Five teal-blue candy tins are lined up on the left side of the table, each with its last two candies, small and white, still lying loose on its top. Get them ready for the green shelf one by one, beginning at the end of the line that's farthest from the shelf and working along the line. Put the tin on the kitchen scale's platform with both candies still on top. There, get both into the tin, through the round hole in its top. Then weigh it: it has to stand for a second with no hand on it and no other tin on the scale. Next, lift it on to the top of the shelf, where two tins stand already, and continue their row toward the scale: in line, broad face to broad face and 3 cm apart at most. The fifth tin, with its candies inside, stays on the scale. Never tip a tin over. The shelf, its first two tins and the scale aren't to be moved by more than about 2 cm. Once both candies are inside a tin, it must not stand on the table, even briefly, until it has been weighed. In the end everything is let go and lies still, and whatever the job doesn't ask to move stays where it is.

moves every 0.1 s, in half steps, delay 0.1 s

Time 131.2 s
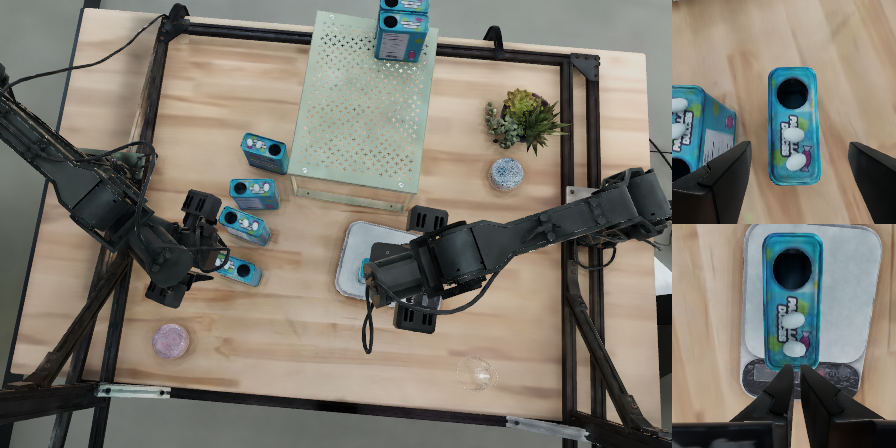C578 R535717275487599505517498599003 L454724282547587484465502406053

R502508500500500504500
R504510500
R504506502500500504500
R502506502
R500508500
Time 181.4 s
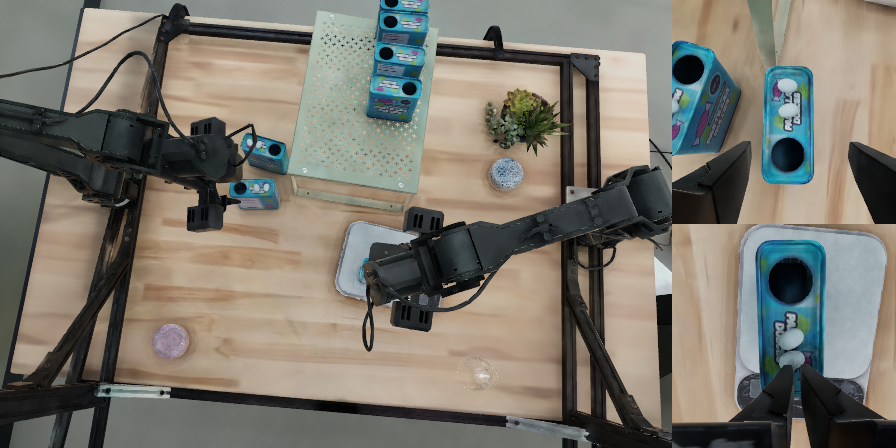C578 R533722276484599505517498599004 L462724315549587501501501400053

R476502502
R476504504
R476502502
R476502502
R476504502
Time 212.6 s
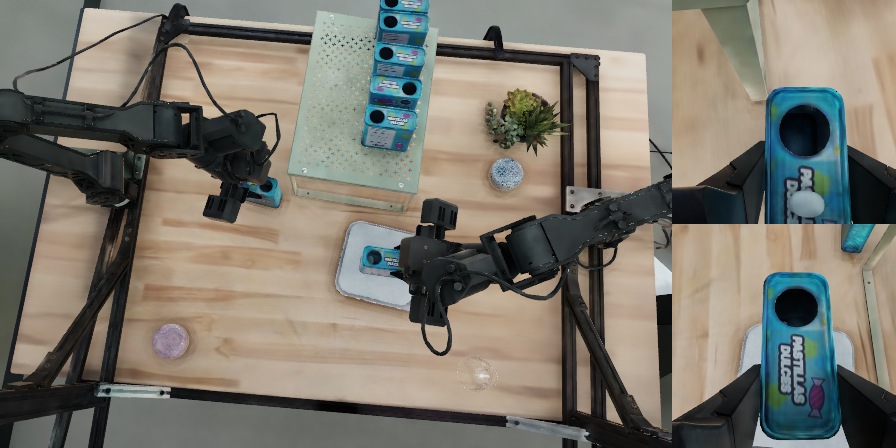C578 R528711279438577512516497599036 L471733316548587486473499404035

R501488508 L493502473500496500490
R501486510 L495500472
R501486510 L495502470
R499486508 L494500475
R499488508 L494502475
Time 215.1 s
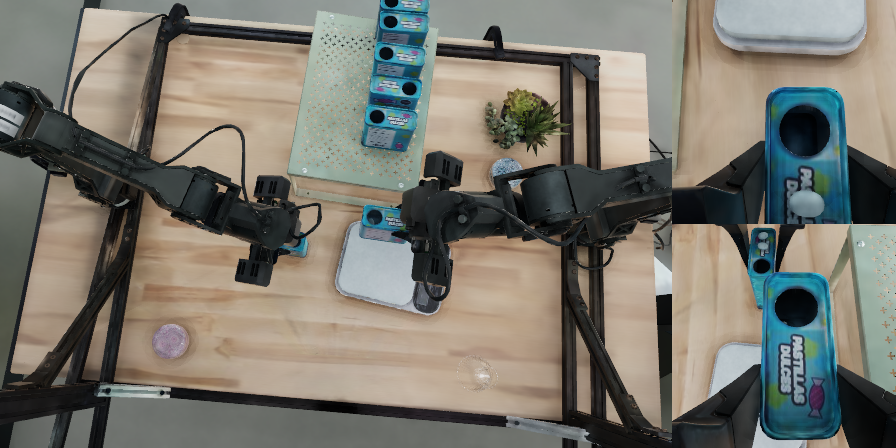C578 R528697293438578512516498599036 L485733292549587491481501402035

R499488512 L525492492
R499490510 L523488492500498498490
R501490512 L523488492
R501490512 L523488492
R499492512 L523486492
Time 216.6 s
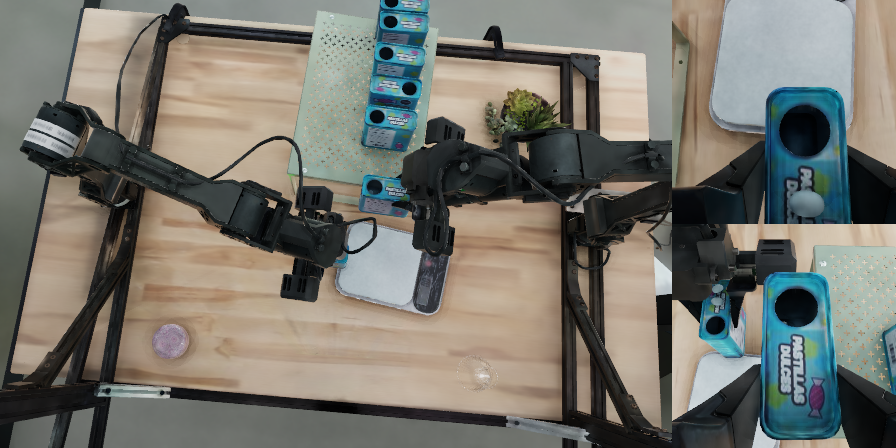C578 R528691303438578512516498599036 L504726285550587493484501401035

R499498514 L527500489
R500498516 L525500492
R500500516 L525498492
R499498514 L525500490
R499500514 L527500489
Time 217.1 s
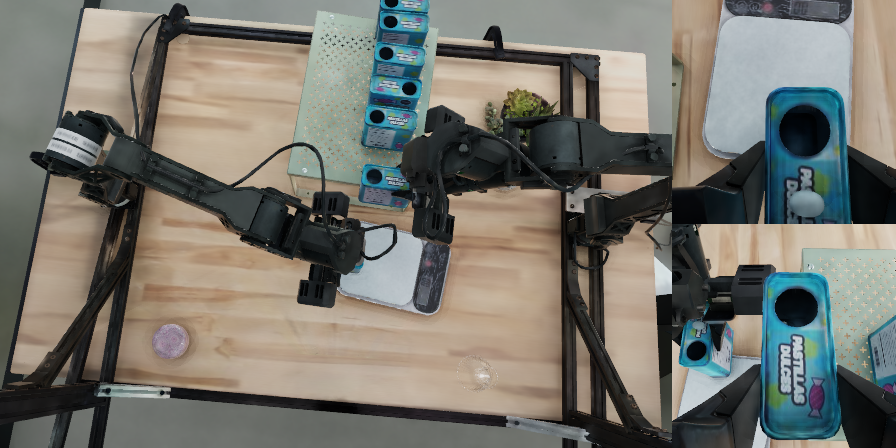C578 R528690307438578511516498599036 L511726283549587493485501401035

R499502514 L525500492
R500502516 L525500492
R499500514 L525500490
R499502514 L527500491
R500502516 L525500490
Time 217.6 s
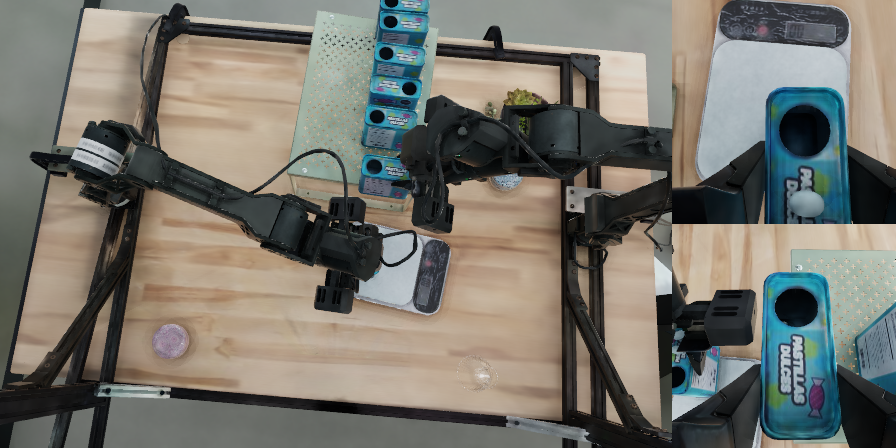C578 R528690310438578511516499599036 L517726281549587493485501401035

R500504516 L525500490
R500504516 L525500490
R498504520 L527500489
R499504526 L527500491
R499506526 L527498491
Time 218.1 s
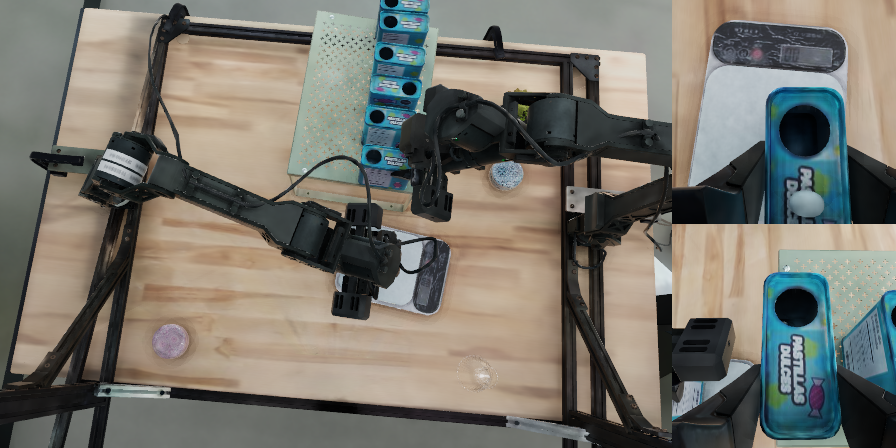C578 R528691316438578511516499599036 L525726278549587493485501401035

R500510524 L527500489
R500520516 L517508492
R501528510 L510514495
R500524504 L504518498
R500516500 L502518498
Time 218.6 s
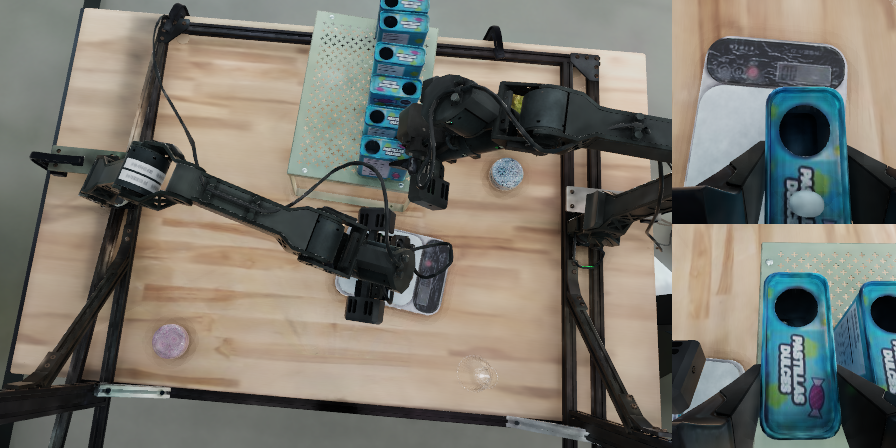C578 R528695319438578511516499599036 L529728277549587493485501401035

R500508500 L500512500
L498508500
R500502500500500500514 L496506500502500502519
R502502500500500500507 L496508500502500502519
L498508500500500502515
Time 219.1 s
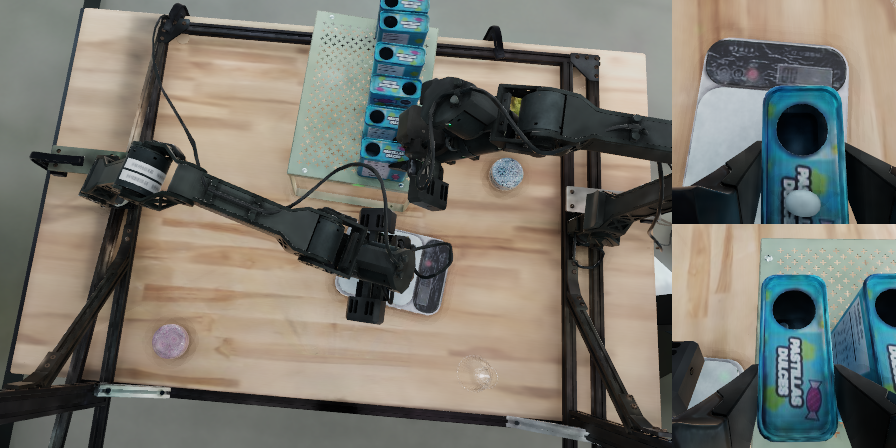C578 R528696319438578511516499599041 L529729277550586493485501401045

L498506500
hold
hold
hold
R512478497 L494484501
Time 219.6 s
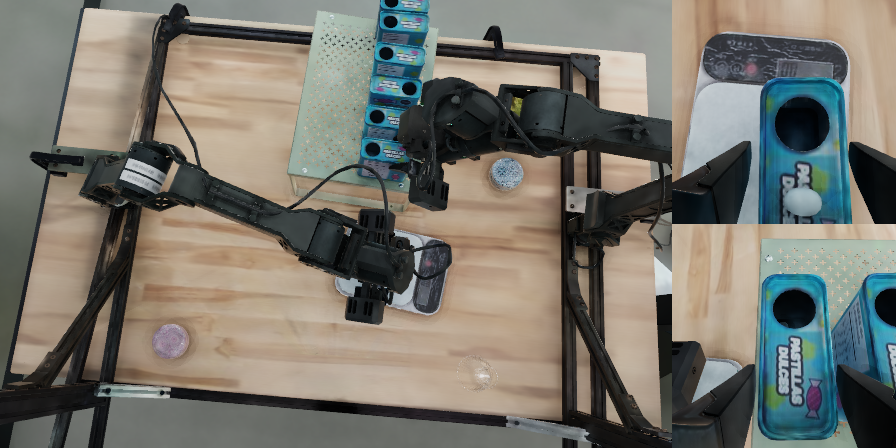C578 R528696319438578511516499599042 L529730277549587493485501401053

R524456494 L486470501
R525442486 L484460504
R518444476 L482460504
R503450464 L482464504
R494454458 L482464504
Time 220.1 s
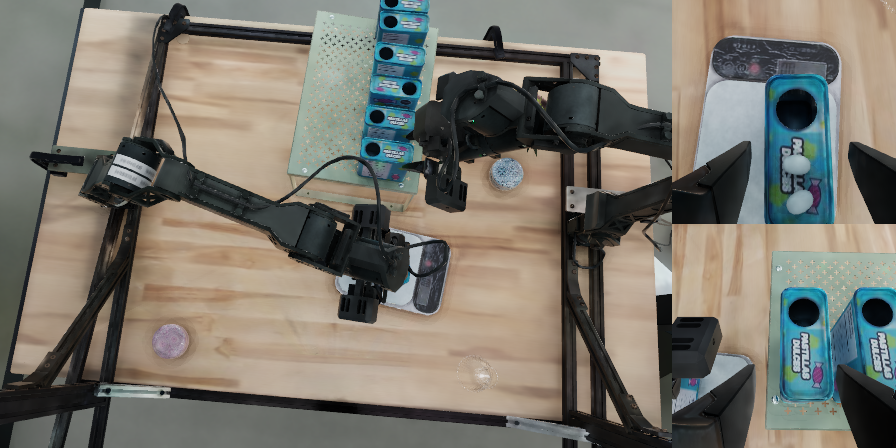C578 R531685315438577510515499599042 L525722277549587493484501401053

R494476475 L490478501
R497492492 L498490500
hold
hold
hold
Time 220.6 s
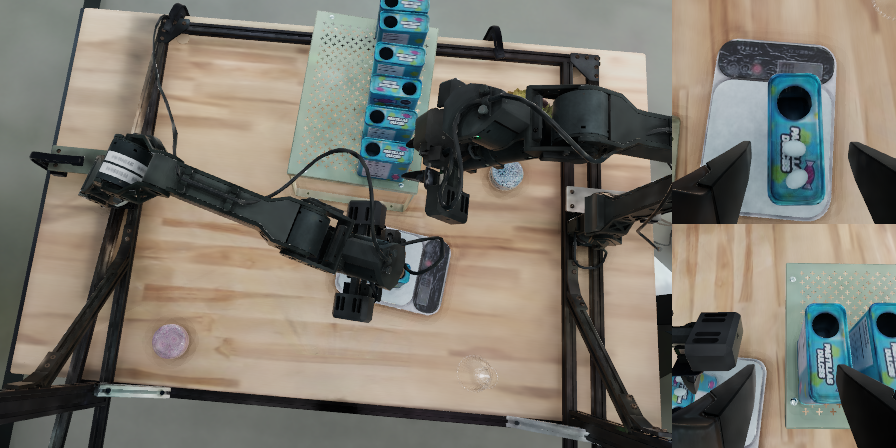C578 R530681311438577511516499599042 L524718277549587493484501401053

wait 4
L492496501
L472488505
L447474509
L421466514
L401464520
L388470525
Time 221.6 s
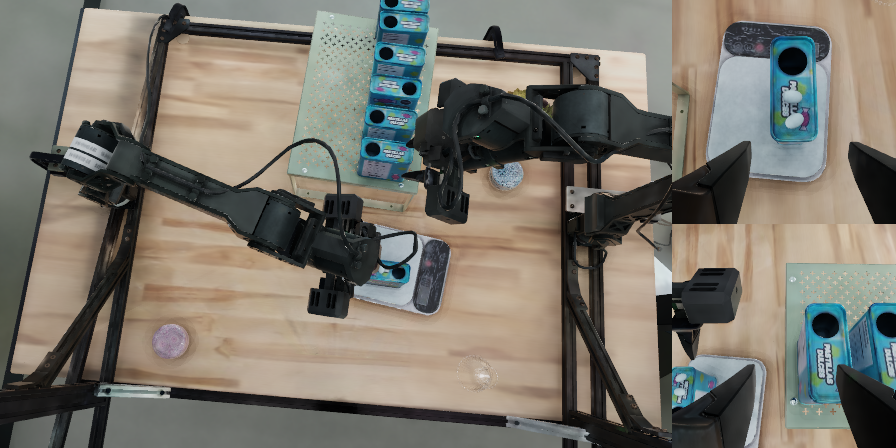C578 R530681311438577511516499599042 L512713279550587493484501401053

L384478529500500502500
L387488533
L393498532
L407506531
L430508525
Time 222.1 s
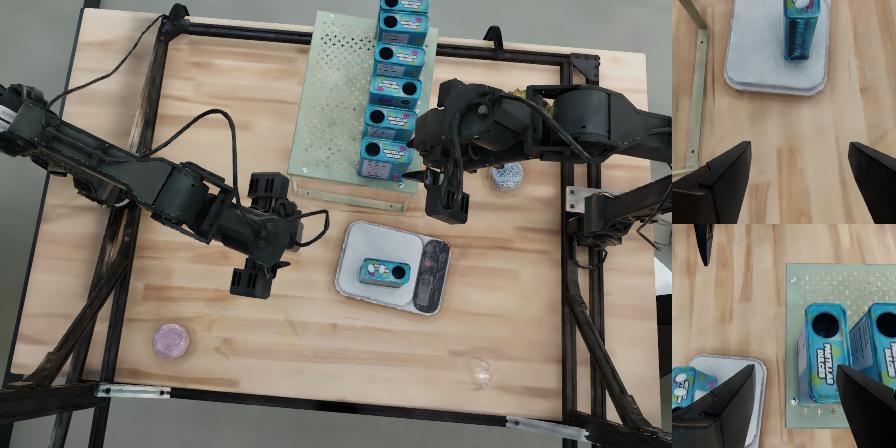C578 R530681311438577511516499599042 L484708286549587493484501401053

L457506514
L482502506
hold
hold
hold
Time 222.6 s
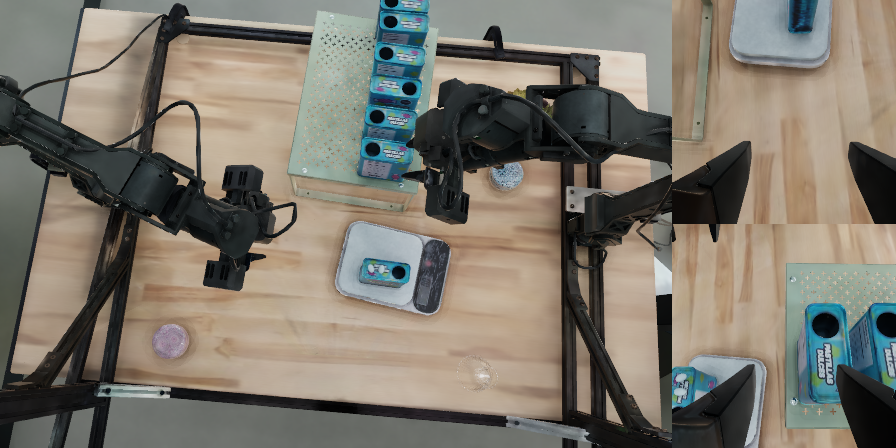C578 R530681311438577511516499599042 L477709289549587493484501401053

hold
R495508492498500496500
R483526473493498487500
R469552451489498473500
R463576425486498463500
R463592409488498455500
R470600400491498453500
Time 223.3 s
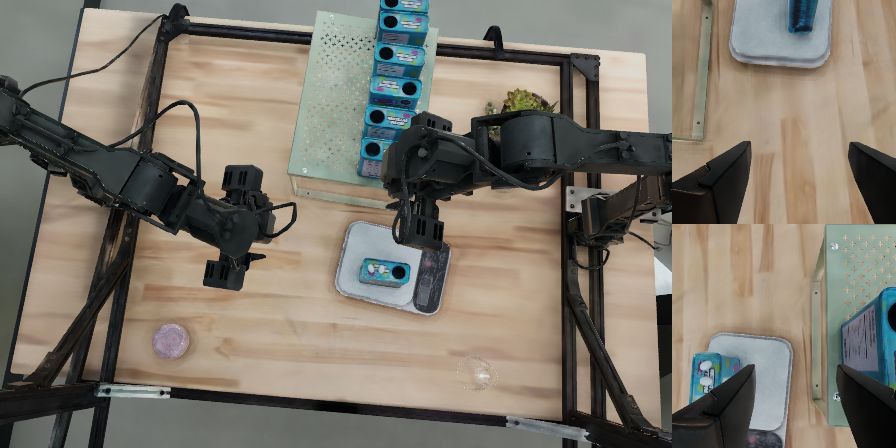C578 R524692299454589504514503599042 L477709289549587493484501401053

R482600399495500452500
R495592408500502458500
R503574429503502468500
R504546457504500480500
R500518484501500492500
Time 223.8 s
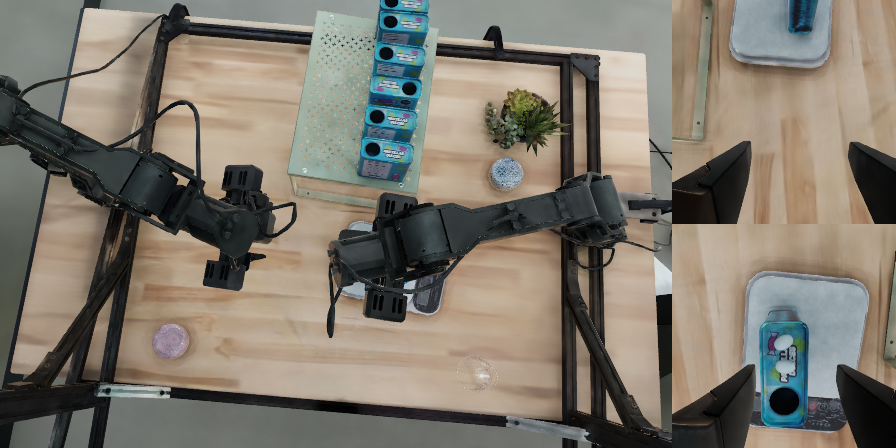C578 R522715277489599503515498599042 L477709289549587493484501401053

hold
hold
hold
hold
R502500500500500500464
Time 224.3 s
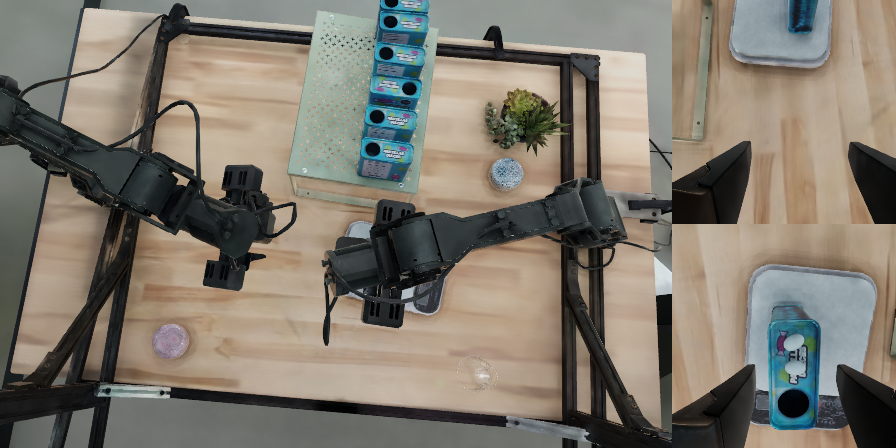C578 R522715277490599504516498599042 L477709289549587493484501401053

R500500498500500500465
R500500500500500500477
hold
hold
hold
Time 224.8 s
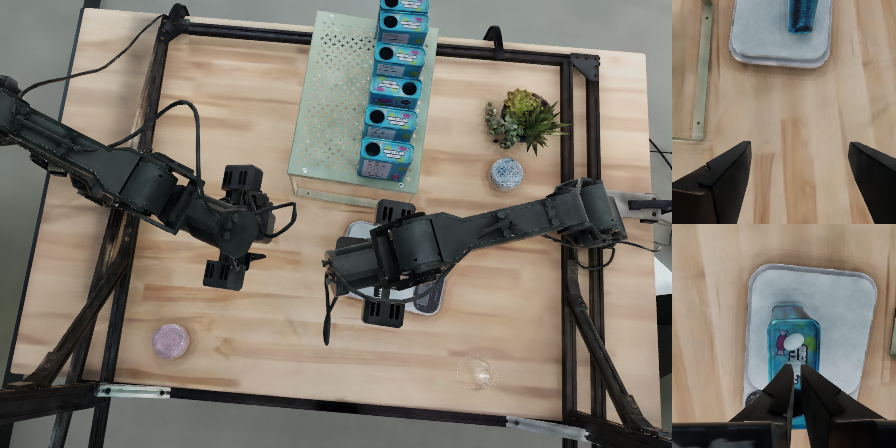C578 R522715277490599504516498599004 L477709289549587493484501401053

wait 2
R490506503500500502500
R480512504502500504500
R476516504503500506500
R475516506501500506500
R482520504501500506500
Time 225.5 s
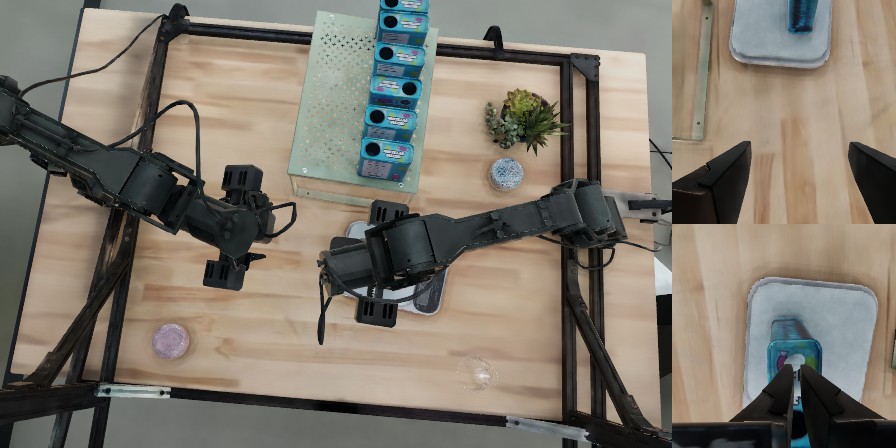C578 R519717277487599504516498599004 L477708289549587493484501401053

R490524503
R496524500
R500516500
R500506502
hold
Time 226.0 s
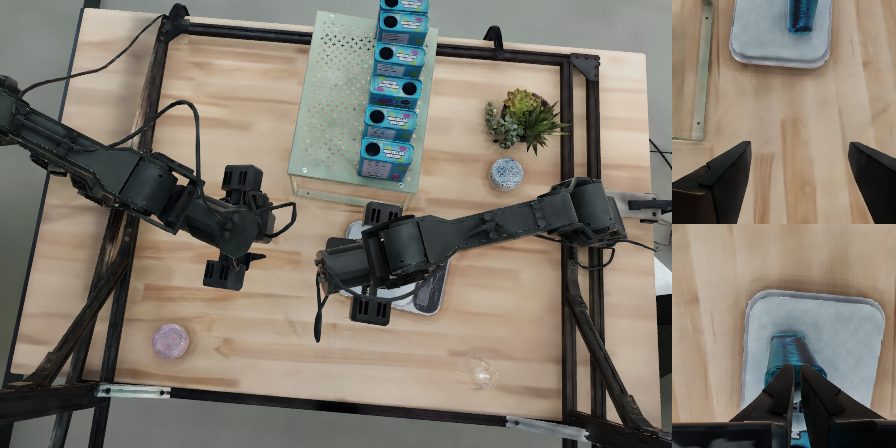C578 R517722278484599504516498599004 L477708289549587493484501401053

R508502499
R514502497
R516506496
R516506498
R518504498
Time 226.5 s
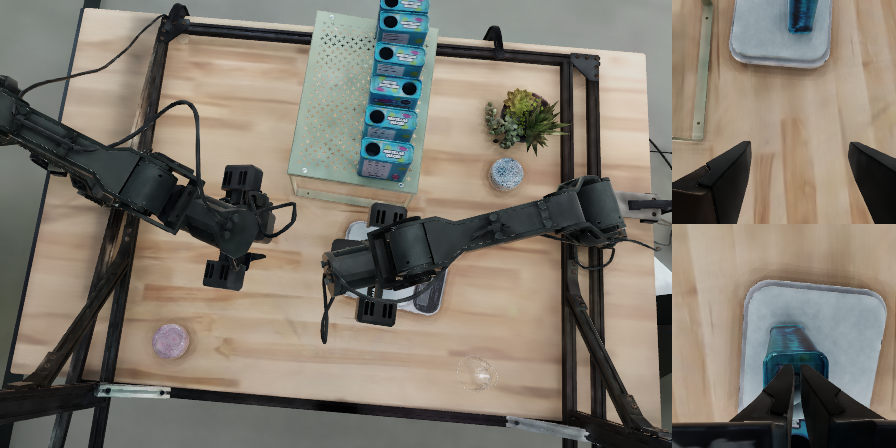C578 R520723277485599504515498599004 L477708289549587493484501401053

R522502496
R524502496
R522502496
R524502498
R524500496
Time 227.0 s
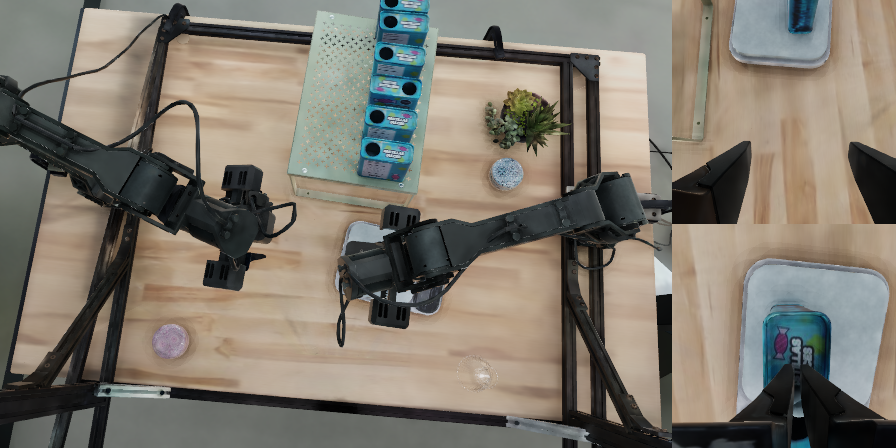C578 R525723277484599505515498599004 L477708289549587493484501401053

R524502496
R524502496
R516490496
R508476499
R508468499501500508540
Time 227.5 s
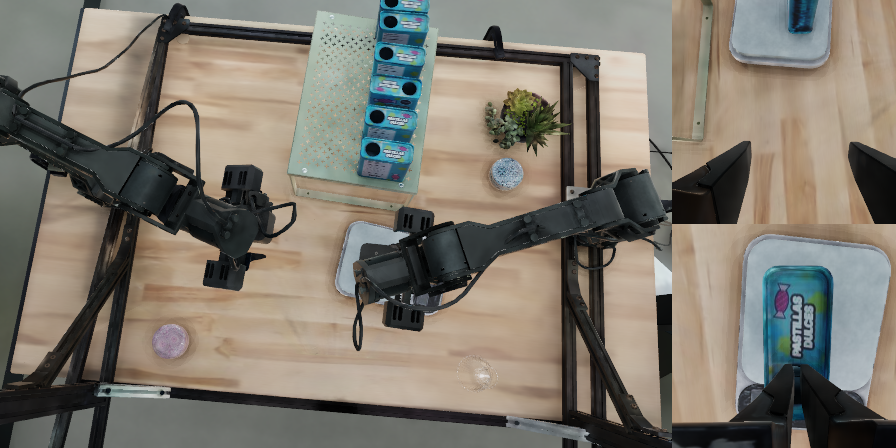C578 R530722276485599505515498599004 L477708289549587493484501401053

R512468499504500516540
R520462496504502526540
R528456495505502534540
R532452495506500538533
R532452495506500538518
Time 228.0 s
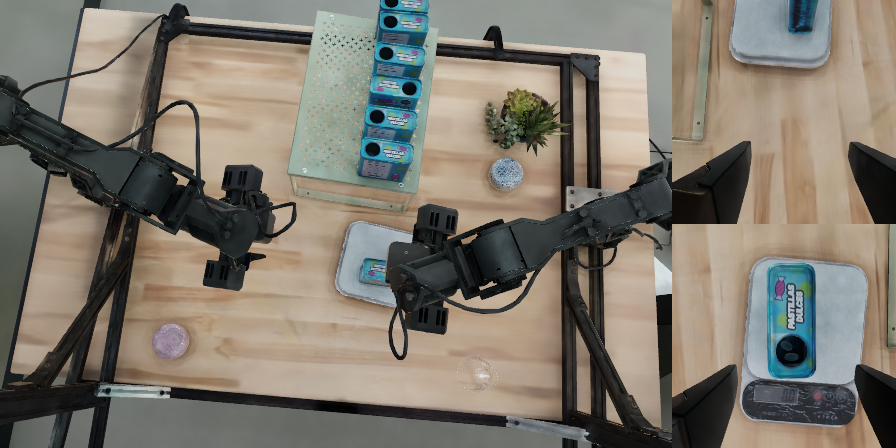C578 R535712275465593508516497599069 L477708289549587493484501401053

R526460496505500530505
R520468498504500524500
R510484499503500512500
R502494502
R500498500
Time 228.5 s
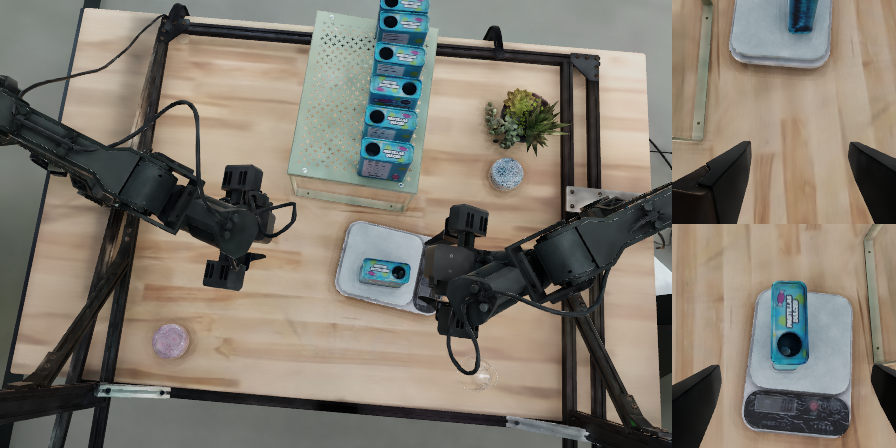C578 R539704274447584511515497599080 L477708289549587493484501401053

hold
hold
hold
hold
hold
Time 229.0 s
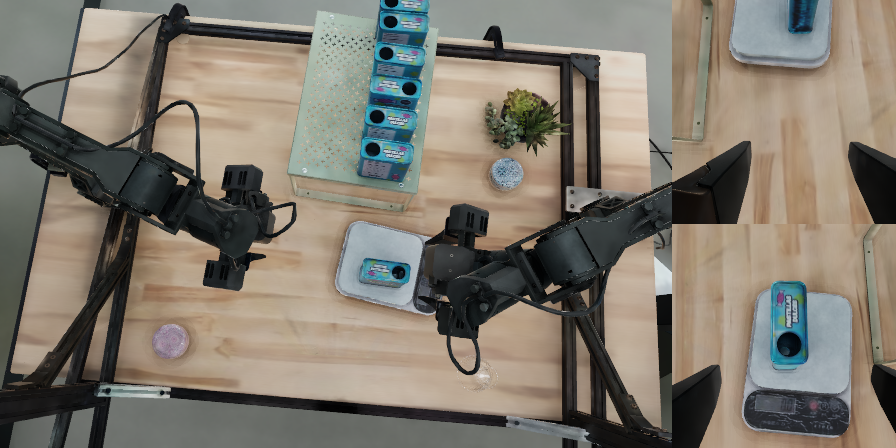C578 R539704274447584511515497599080 L477708289549587493484501401053

hold
hold
hold
hold
hold
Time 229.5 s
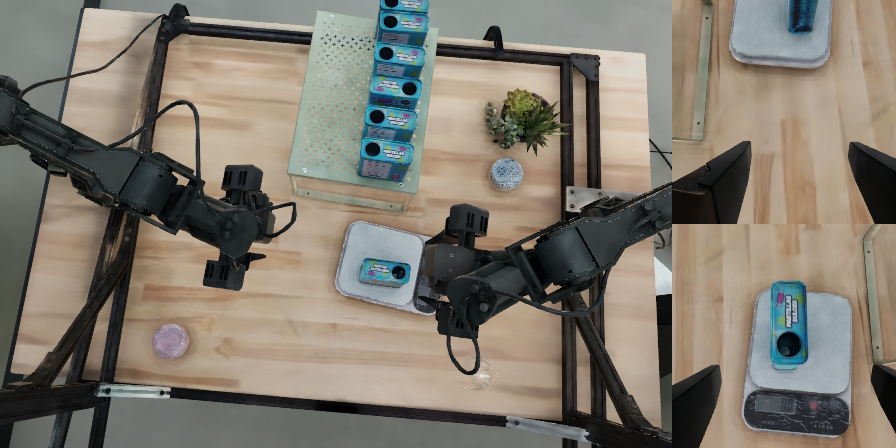C578 R539704274447584511515497599080 L477708289549587493484501401053

hold
hold
hold
hold
hold
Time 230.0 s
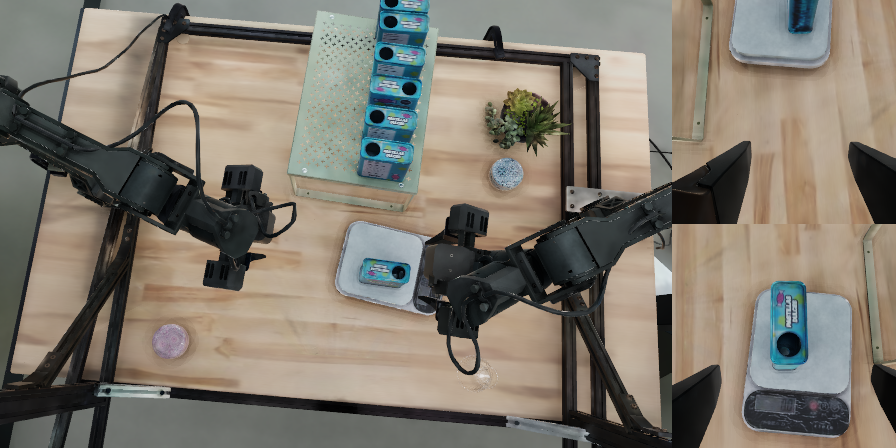C578 R539704274447584511516497599080 L477708289549587493484501401053

done
